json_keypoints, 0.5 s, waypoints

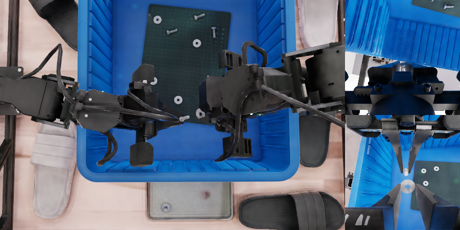R -76 -54 258, -15 61 -78, 98 2 -17, 20. L -85 -3 213, -8 -90 -44, 98 0 -18, 10. Camera -118 -7 861, 6 2 -100, 0 -100 -2
{"right": {"points": [-58.6, -127.0, 351.3, -96.0, -54.2, 261.3, -56.7, -53.5, 254.4]}, "left": {"points": [-75.9, 105.0, 265.3, -70.6, -2.6, 210.3, -100.1, -2.6, 215.7]}}

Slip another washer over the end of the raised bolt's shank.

{"right": {"points": [-63.0, -124.3, 325.8, -89.4, -37.6, 246.5, -69.7, -37.1, 243.0]}, "left": {"points": [-75.2, 104.9, 265.2, -75.5, -2.7, 211.2, -95.2, -2.6, 214.8]}}
